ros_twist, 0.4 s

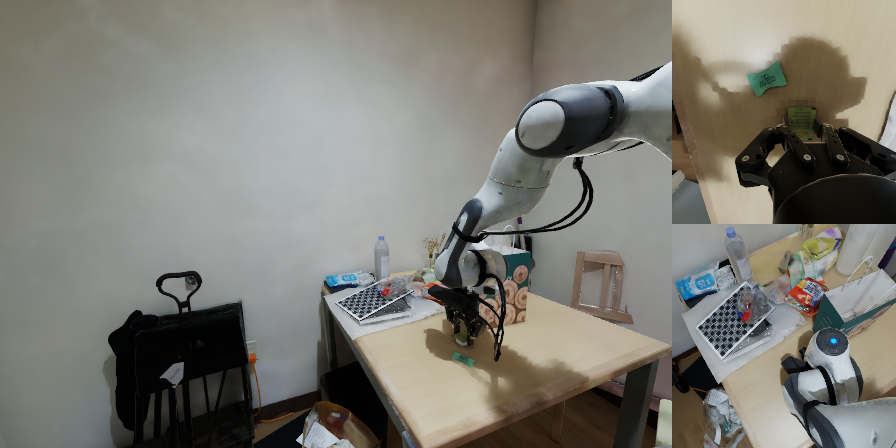R 502 -262 18, 0 0 -100, 97 -24 0, 46. Camera 168 479 520, 80 -58 -15, -59 -81 -4

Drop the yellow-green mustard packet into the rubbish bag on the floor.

twist: {linear: {x: 0.002, y: -0.001, z: 0.001}, angular: {x: 0.00, y: 0.00, z: 0.00}}
gripper: {position: 0.000}
